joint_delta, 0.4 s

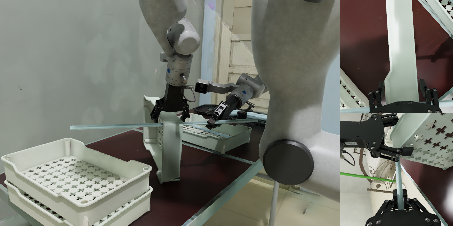R joints -25 58 -26 -119 81 22 24, 214 -40 173, 23 93 -29, 35 -36 -87, 10. L joints -112 18 136 -123 -129 10 34, 323 8 183, 30 -30 -90, -76 -65 -3, 70. Camera -20 687 411, 43 -86 -26, -89 -45 0

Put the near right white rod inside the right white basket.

R500500500500500500500490 L503497499504497498503460
